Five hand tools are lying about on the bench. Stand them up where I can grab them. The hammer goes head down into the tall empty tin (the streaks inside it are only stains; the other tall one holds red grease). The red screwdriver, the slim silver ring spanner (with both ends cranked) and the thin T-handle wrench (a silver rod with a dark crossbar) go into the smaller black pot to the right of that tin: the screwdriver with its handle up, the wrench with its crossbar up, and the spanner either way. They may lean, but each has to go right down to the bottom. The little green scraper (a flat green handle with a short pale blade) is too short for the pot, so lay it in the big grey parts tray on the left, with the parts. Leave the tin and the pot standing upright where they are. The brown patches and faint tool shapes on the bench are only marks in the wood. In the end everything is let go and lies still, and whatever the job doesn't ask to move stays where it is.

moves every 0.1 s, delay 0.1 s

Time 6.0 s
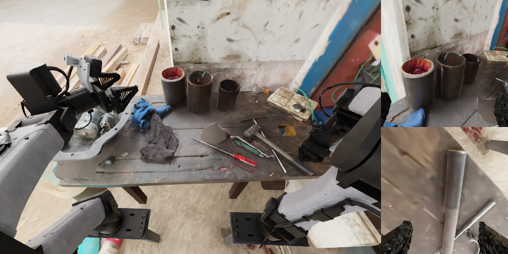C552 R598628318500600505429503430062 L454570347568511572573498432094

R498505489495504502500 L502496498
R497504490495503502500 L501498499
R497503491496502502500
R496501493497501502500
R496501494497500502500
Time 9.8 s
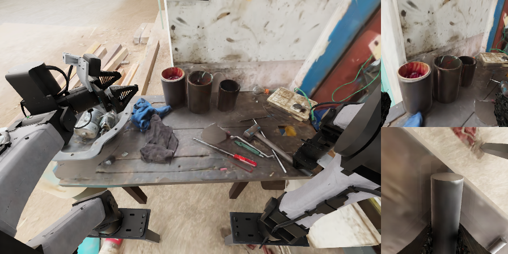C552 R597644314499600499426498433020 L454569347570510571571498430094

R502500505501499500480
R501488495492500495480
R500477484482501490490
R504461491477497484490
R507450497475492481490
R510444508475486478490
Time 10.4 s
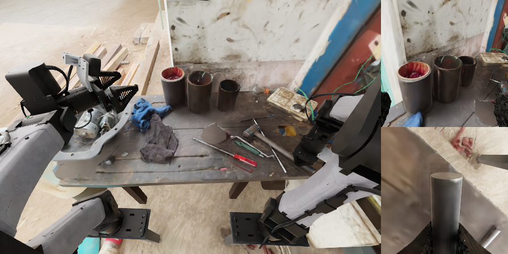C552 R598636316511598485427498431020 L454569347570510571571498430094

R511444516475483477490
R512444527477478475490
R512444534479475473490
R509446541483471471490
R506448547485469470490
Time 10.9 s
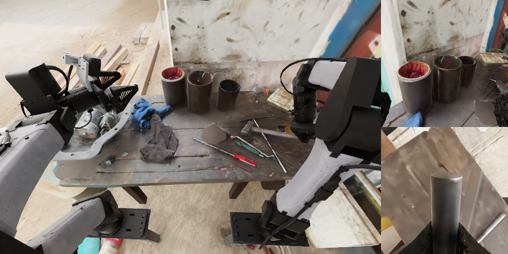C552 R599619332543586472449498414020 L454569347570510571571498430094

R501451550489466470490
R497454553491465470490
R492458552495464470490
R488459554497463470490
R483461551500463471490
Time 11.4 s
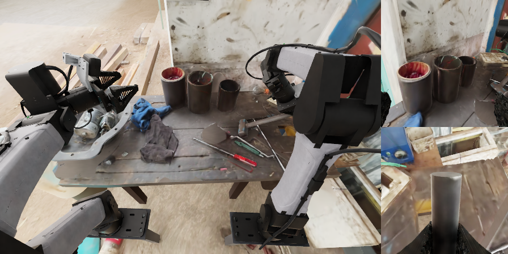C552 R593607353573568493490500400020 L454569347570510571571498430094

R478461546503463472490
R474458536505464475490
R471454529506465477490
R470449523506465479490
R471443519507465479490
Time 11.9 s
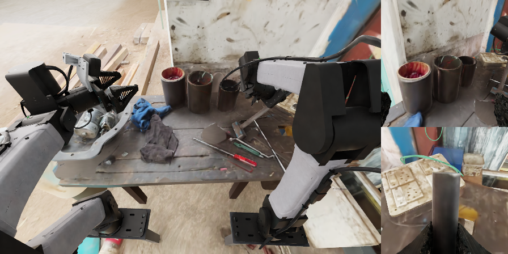C552 R581602364581549531537498407020 L454569347570510571571498430094

R470434514509464481490
R467424512513462483490
R464413510517461486490
R461405510521460489490
R459395509525459492490
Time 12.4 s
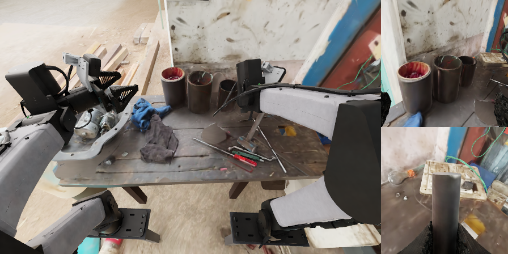C552 R569596362564544563575482436020 L454569347570510571571498430094

R456390508528459495490
R453386505530459497490
R450384503530458499490
R446381502531459500490
R444373501533459501490
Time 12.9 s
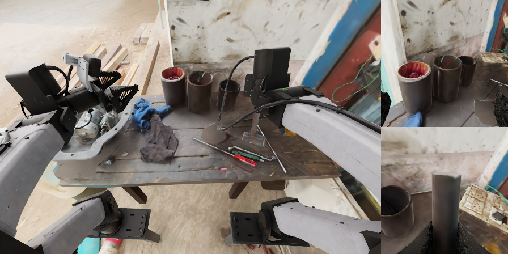C552 R554580361527541587596486477020 L454569347570510571571498430094

R441365503536463502490
R440359504539466504490
R439365505538471505490
R437374507537474505490
R438390509533477505490
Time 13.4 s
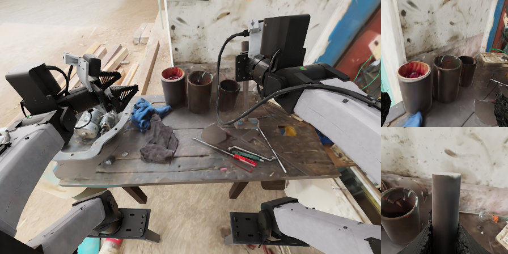C552 R534561365492534594599490512020 L454569347570510571571498430094

R441400509531480506490
R449403508531484507490
R456401506532486509490
R472399502533491510490
R485397499533494510490
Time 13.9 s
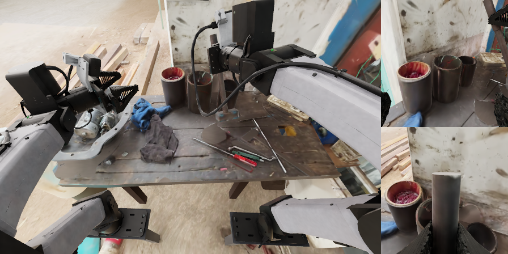C552 R515563370475537589595490530020 L454569347570510571571498430094

R493395497534496511490
R495395497534496511490
R495397497534496511490
R495397497534496511490
R496401497533497511490
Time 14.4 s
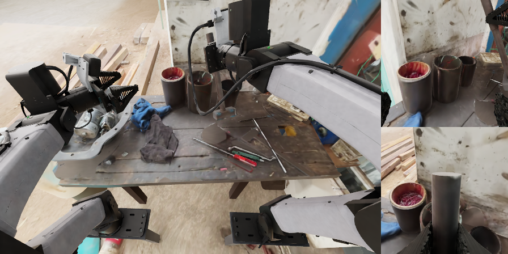C552 R514559370474535590594490531020 L454569347570510571571498430094

R497409496531498511490
R498421496528498510490
R499435498523499509490
R498450502519499508490
R498463505515500507490
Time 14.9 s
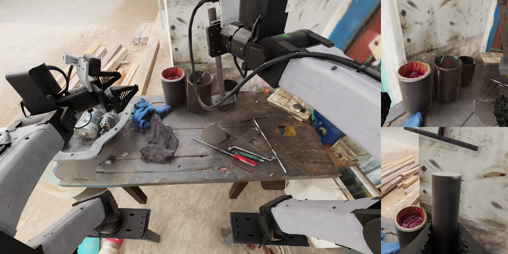C552 R514544368471519594594489532020 L454569347570510571571498430094

R498472505513500506490
R498476504511500505490
R499479504510500504490
R499483504508500504490
R499488503506500503490
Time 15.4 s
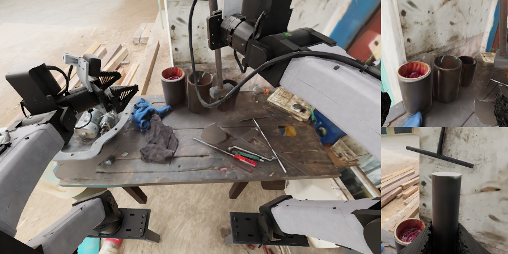C552 R514539369470512595594489531020 L454569347570510571571498430094

R499492503504500502490
R499496502
R500500502
R500502502
R499502502
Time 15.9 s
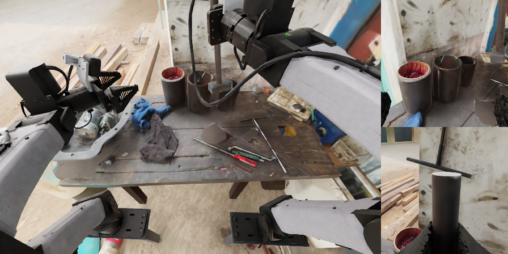C552 R514536369470508595595490531020 L454569347570510571571498430094

R499502502
R500502502
R500502502
R500502502
R500502502
R500502502
R500502502
R495494512504500502490
R490485521508501503490
R484482535511501504490
R481476543514501505490
R479472544517500506490
R480469541519500506490
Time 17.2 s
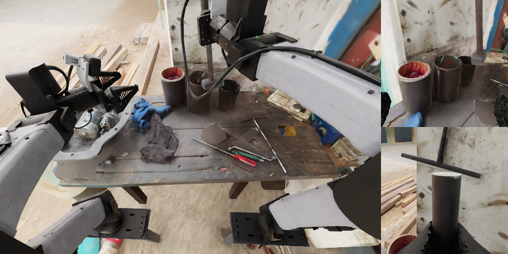C552 R507542385470505595595490531020 L454569347570510571571498430094

R483474535517500505490
R485479530514500504490
R489487520511501503490
R493493513508500502490
R496487504507500501490
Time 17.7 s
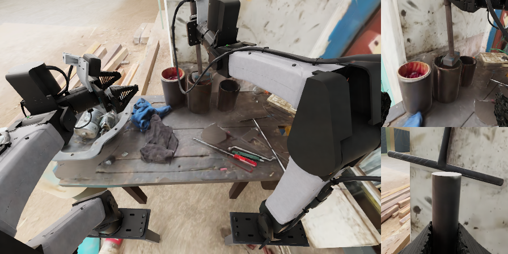C552 R501549399470499595595490530020 L454569347570510571571498430094

R498480499507500501490
R500477496507500501490
R500477496507500501490
R500478496506500501490
R500479496506500501490
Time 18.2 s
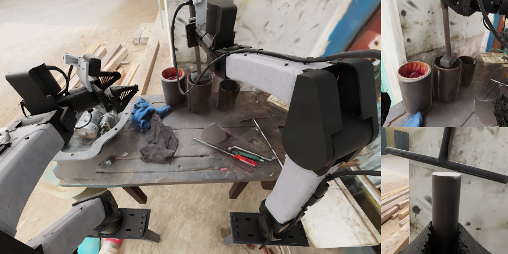C552 R501549400470497595595490530020 L454569347570510571571498430094

R500480496505500501490
R500481496505500501490
R500481497505500502490
R500482497505500502490
R500484497504501502490
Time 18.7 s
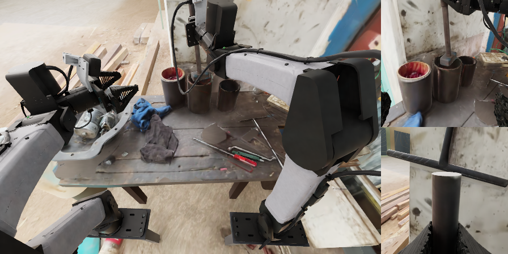C552 R501548400470496595595489530020 L454569347570510571571498430094

R501488497503501501490
R501491498
R502493498
R503493499
R503494499
R503494499
R503494499
R503495499
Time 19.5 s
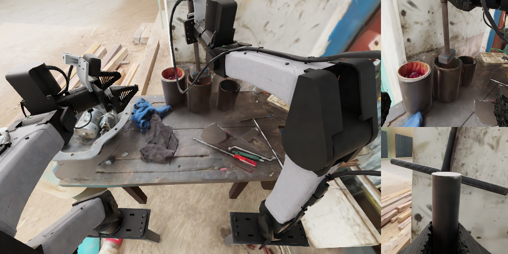C552 R500546399469494595595489530020 L454569347570510571571498430094

R502495498
R502495498
R502495498
R501495498
R501495498
R501495498
R501496499
R501497499
hold
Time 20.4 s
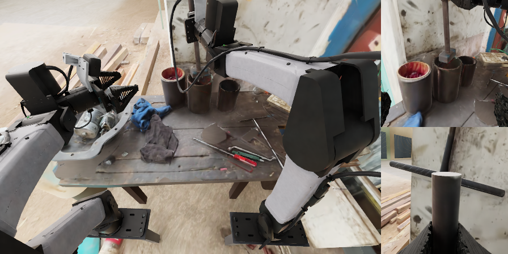C552 R500545399470493595595489529020 L454569347570510571571498430094

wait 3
R500502500503500502490
R500505500506500503490
R500518500506499503490
R501537500505499502490
R500559501
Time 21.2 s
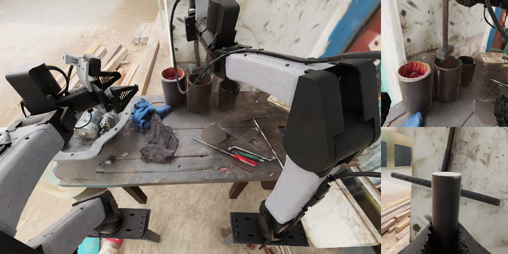C552 R501544398470485594595490528020 L454569347570510571571498430094

R497571502
R496574504497499499490
R495576506497499499490
R495578508496499499490
R496581508494499498490
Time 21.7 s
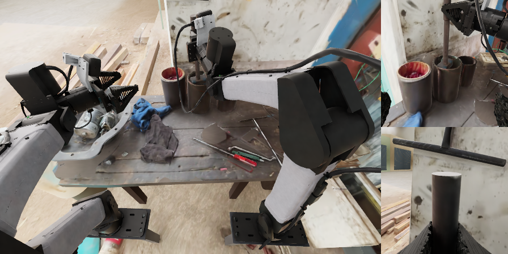C552 R502560397470483594595489528020 L454569347570510571571498430094

R496578507493499498490
R497572505493499498490
R497565503494499498490
R498561502495499499490
R498561502494499498490
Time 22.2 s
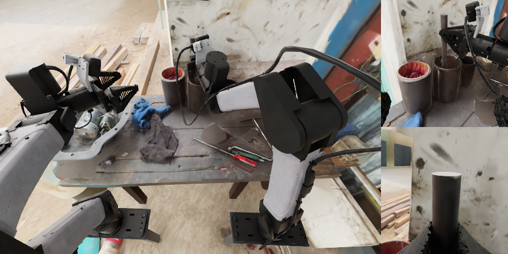C552 R501575398470485594595489528020 L454569347570510571571498430094

R498564502492499498490
R498559501491499497490
R498553501491499497490
R499547500492499497490
R499545500493499498490
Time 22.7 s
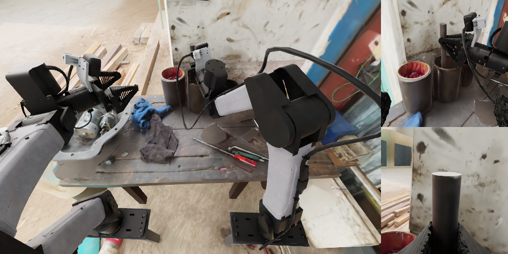C552 R501579398470486594595489528020 L454569347570510571571498430094

R499545500492499498490
R498546501492499497490
R498544501491499497490
R498534501493499498490
R499516500497500500490
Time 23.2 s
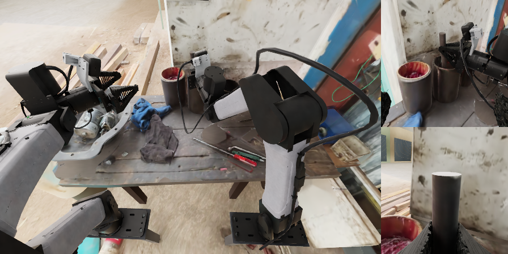C552 R501590398470492595595488529020 L454569347570510571571498430094

R499502500
R500502500
R500502500
R500502500
R500502500
R500502500
R500502500
R500502500
R500502500
R500502500
R500502500499500499540
R500502500499500499540
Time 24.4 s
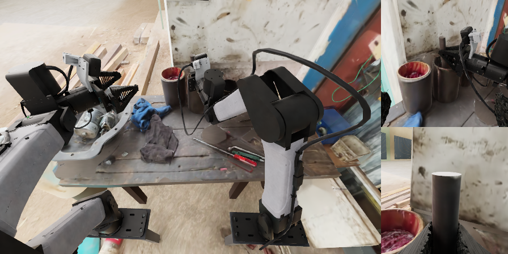C552 R501589398470489595595489529029 L454569347570510571571498430094

R500506501497500499530
R499522503491500496500
R503523492491500496500
R507520480492500497500
R513545459482497490500
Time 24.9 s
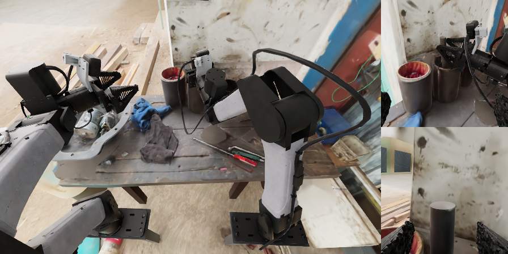C552 R502584395471481594595490528059 L454569347570510571571498430094

R517567445472494484500
R520567443466492478500
R522562449462491474500
R523557455460490472500
R524562456457490471500
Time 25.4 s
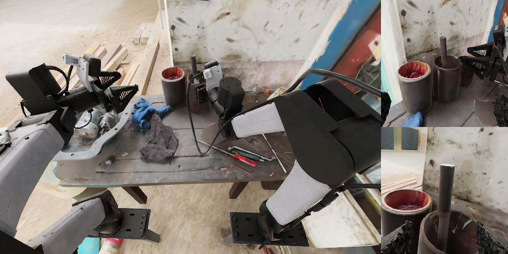C552 R510585376464502593592482536059 L454569347570510571571498430094

R522575454453488469495
R521580452450488468495
R524572449450487468492
R527562444451486468495
R531558438450486467492
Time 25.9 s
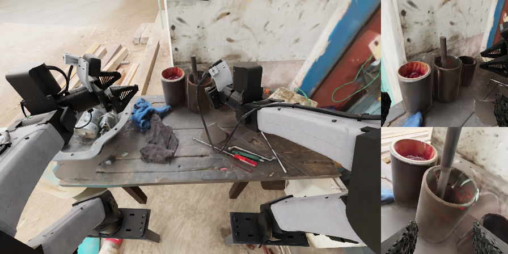C552 R517592368463540584583473549051 L454569347570510571571498430094

R533557431447485466494
R537557426444484464491
R540555423441484462494
R544560423438485460489
R548561421437486458492
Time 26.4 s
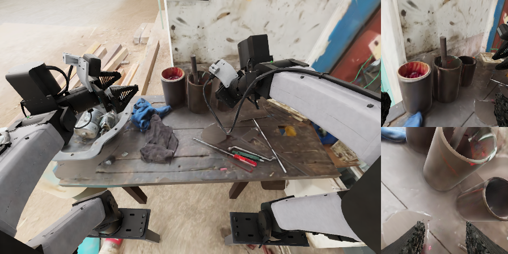C552 R526597359476580556564470571036 L454569347570510571571498430094

R548562425440486459490
R547559431445486461493
R541565436456489471500
R537570441466492480500
R531570439472495487500
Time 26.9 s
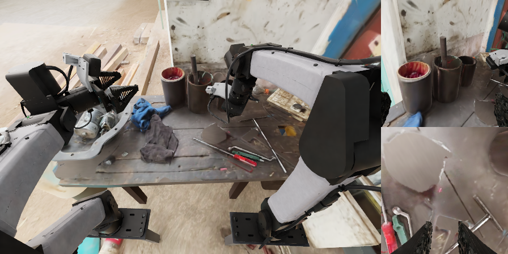C552 R537616350505598518547482586026 L454569347570510571571498430094

R527570442475497491500
R522557449477498493500
R518549451477498493500
R514534456478498494500
R512524457479498494500
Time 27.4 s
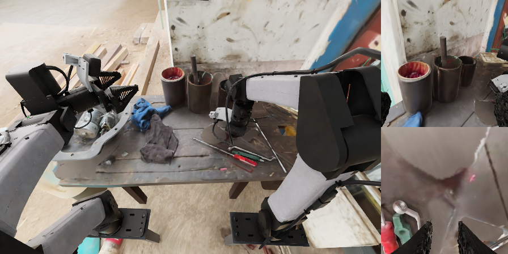C552 R542634343509599510546487588026 L454569347570510571571498430094

R512516458480498495500
R512515457479498495500
R512515455478498495500
R512515454478498494500
R512513456479499495500
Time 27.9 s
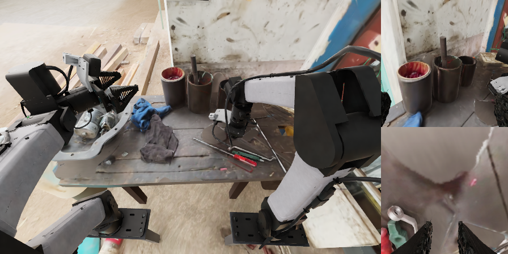C552 R542636343509599509544488589026 L454569347570510571571498430094

R511508460482499495500
R509503465484500496500
R507500470487500497500
R505499475488500498500
R504499479490500498500
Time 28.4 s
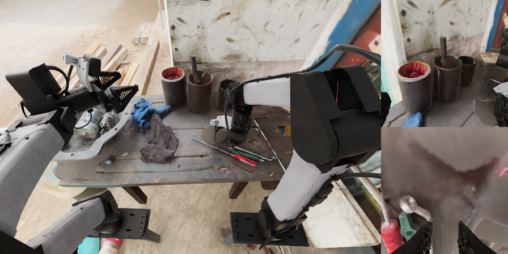C552 R544638337512599500544495590026 L454569347570510571571498430094

R503499483492500499500
R502499488495500499500
R501499493
R500499497
hold
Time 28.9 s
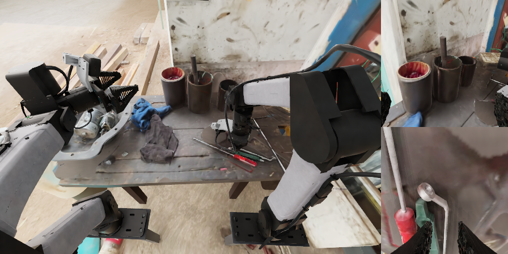C552 R545638333513599493543501590026 L454569347570510571571498430094

hold
hold
hold
R497501505501500500491
R494502508502500501491
R494504508502500501495
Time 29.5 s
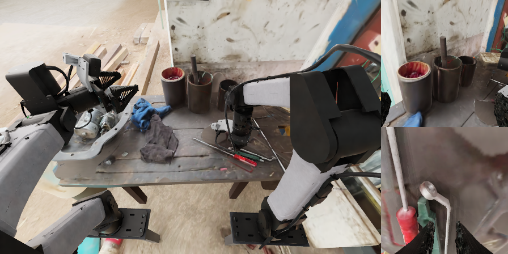C552 R545638333513599492543501590020 L454569347570510571571498430094

R495505508
R495505509503501501500
R495506509504501501500
R495508509504501501500
R495510509504501501500
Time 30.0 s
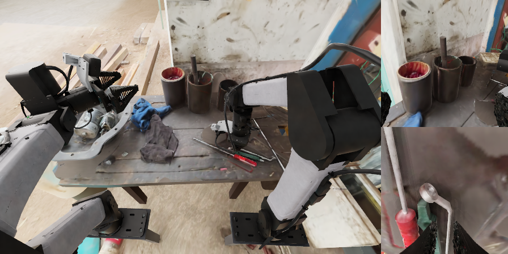C552 R545640333513599492543502590018 L454569347570510571571498430094

R495511507503501501500
R495511507
R495509507503501501500
R495509507503501501500
R495508505
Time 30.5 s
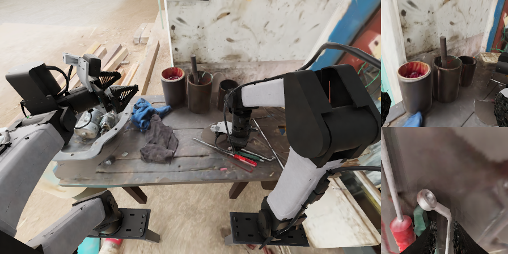C552 R545642333514599492543502590018 L454569347570510571571498430094

R496508503
R496507503
R496506504
R495505506
R495504506
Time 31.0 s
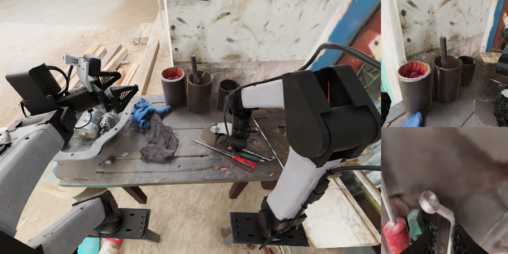C552 R545643332514599491543502590018 L454569347570510571571498430094

R495504506
R495504506
R496504505
R497502503
R498501502
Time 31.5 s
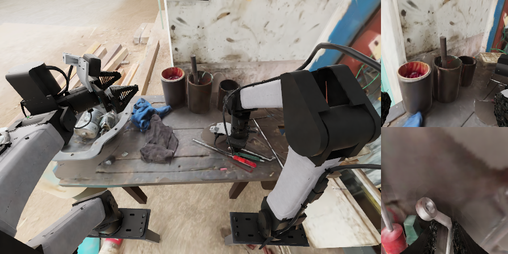C552 R544644333513599493544500590018 L454569347570510571571498430094

R498500502
hold
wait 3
R501500499
R503500498
R503500499499499500482
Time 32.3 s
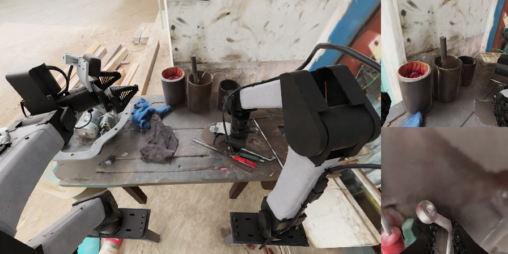C552 R544644334513599494544500590018 L454569347570510571571498430094

R502500499499499500482
R502500499499499500486
R502499499499499500486
R502487491495499500486
R502474483491499500490
R496451492495499506490
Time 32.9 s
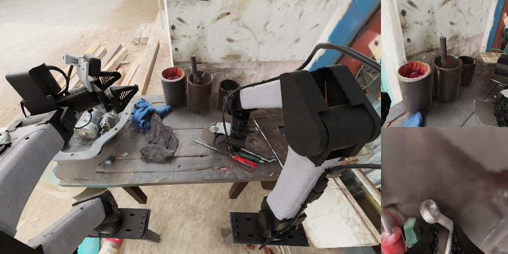C552 R544643332514599491544502590014 L454569347570510571571498430094

R491431505501500511490
R487415520509501518490
R485410525512502521490
R484412527513502524490
R483416528513502526490
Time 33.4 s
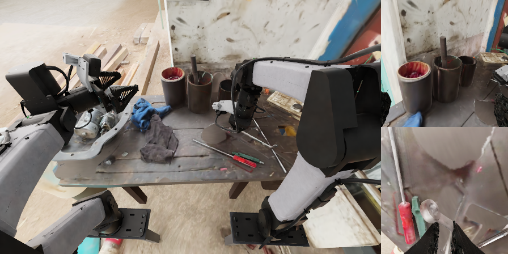C552 R540617344495600503548500588014 L454569347570510571571498430094

R483417532515502529490
R482417537517502531490
R482418543519501533490
R482422548520501535490
R486425553523501537490
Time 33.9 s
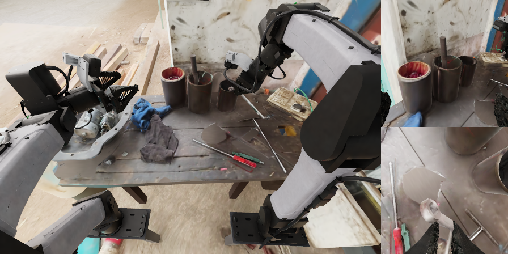C552 R538587363463588529555495584014 L454569347570510571571498430094

R490423556526502538490
R494422558530502538490
R497419562534502538490
R500428554533502535490
R502438547532501532490
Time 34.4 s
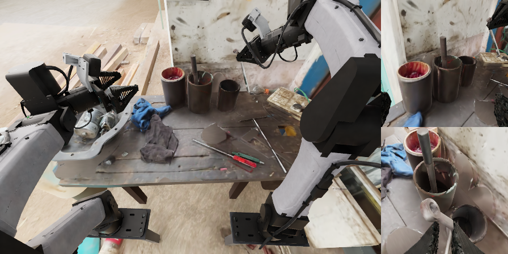C552 R539567383437555555564497577014 L454569347570510571571498430094

R503453535528500528490
R503455527527500524490
R504459518526500519490
R504465512524500515490
R501476507519499510490
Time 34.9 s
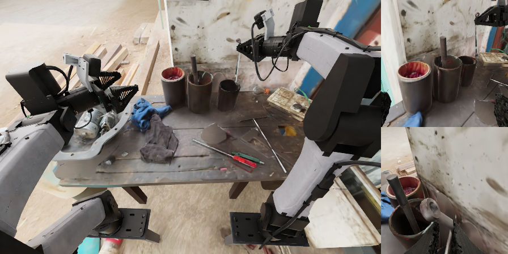C552 R542572395429528565569507572014 L454569347570510571571498430094

R497484504515498506490
R497478502514497503490
R497477500512497501490
R498476500511497500490
R498478499510497500490
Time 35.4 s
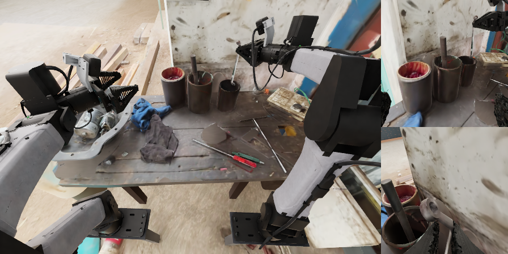C552 R542573396428521567569507572014 L454569347570510571571498430094

R498480499509498500490
R498480499509498500490
R499483499508498500490
R499486499506499499490
R499490499504499499490
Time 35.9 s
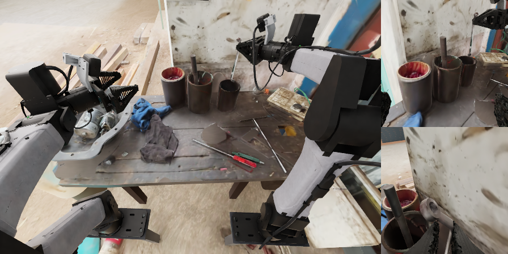C552 R541569397427516566567503574014 L454569347570510571571498430094

R500492499
R500493499
R500494499
R500494499
R500494499
R500494499
R500494499
R501494499
R500494499
R500495499
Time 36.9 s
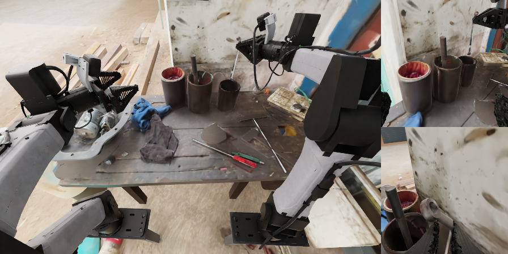C552 R541569396427516566567502574014 L454569347570510571571498430094

R500496500
R501498500
hold
hold
hold
